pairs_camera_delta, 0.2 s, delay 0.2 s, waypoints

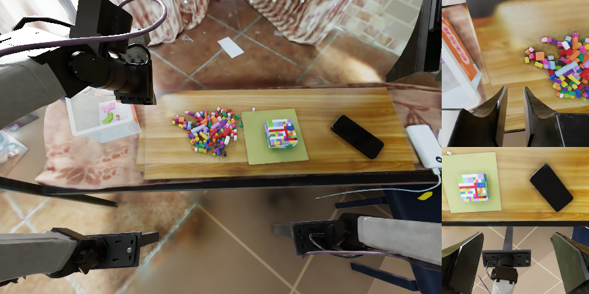R 342 -128 319, -4 -13 99, 100 -3 4, 87. L -189 -125 488, 8 -19 98, 99 8 -6, 20. Camera 557, 3 -37 -93

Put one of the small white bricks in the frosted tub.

R: position x=+0 y=+0 z=+0 | L: position x=+62 y=-22 z=+3 rotation rx=+3.4 ry=+2.4 rz=+0.6 grip=-1
